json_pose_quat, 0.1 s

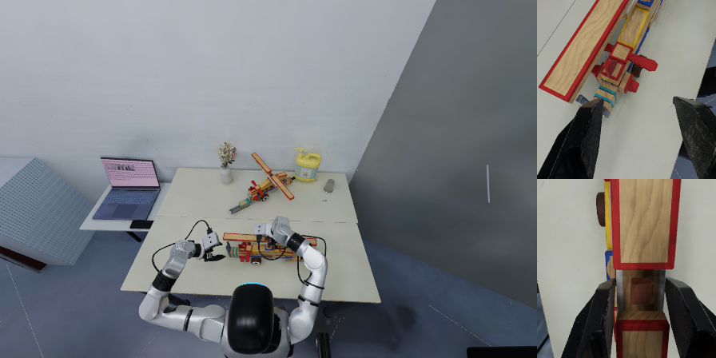R 322 -36 192, 3 25 -97, 100 -4 2, 31. L 252 162 241, 28 -65 -70, -92 -40 1, 51. Camera -57 -44 1066, 65 2 -76, 3 -100 -1
{"right": {"position": [0.322, -0.036, 0.192], "rotation": [0.081, -0.716, -0.686, -0.096], "gripper": 0.031}, "left": {"position": [0.252, 0.162, 0.241], "rotation": [0.215, 0.774, -0.503, 0.319], "gripper": 0.051}}

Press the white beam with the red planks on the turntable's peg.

{"right": {"position": [0.311, -0.034, 0.188], "rotation": [0.087, -0.720, -0.682, -0.096], "gripper": 0.000}}
